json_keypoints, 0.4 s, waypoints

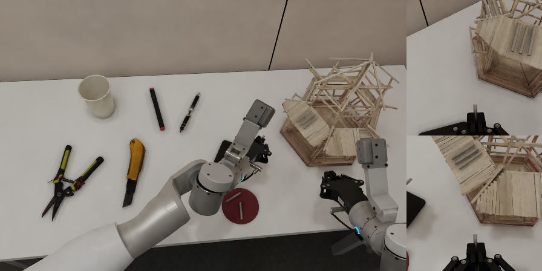R 476 -257 150, 76 12 -63, 15 -99 0, 3. L 577 -118 118, 68 -47 -57, -54 -84 4, 3. Camera 181 21 870, 48 0 -88, 1 -100 1
{"right": {"points": [383.9, -271.0, 226.4, 473.9, -245.7, 150.3, 477.4, -268.6, 150.2]}, "left": {"points": [496.0, -61.8, 186.5, 571.1, -127.4, 118.7, 583.5, -108.2, 117.8]}}

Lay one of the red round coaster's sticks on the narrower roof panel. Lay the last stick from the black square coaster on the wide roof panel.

{"right": {"points": [432.8, -313.6, 250.6, 529.7, -293.5, 182.0, 531.7, -313.4, 181.9]}, "left": {"points": [512.1, -118.1, 241.4, 568.5, -209.4, 186.8, 584.5, -197.3, 186.7]}}
